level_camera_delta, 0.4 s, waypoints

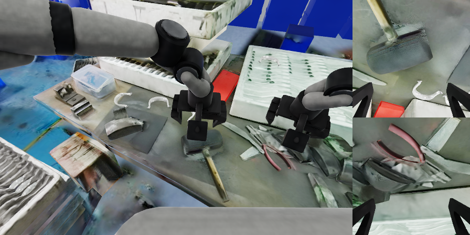R 316 375 324, 13 97 22, -86 0 51, 89. L 60 364 337, 3 99 13, -99 1 14, 89. Base. Camera 510, 0 72 70, 100 0 0

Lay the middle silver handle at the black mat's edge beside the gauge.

R500500500 L500500500500500500500 B518508509
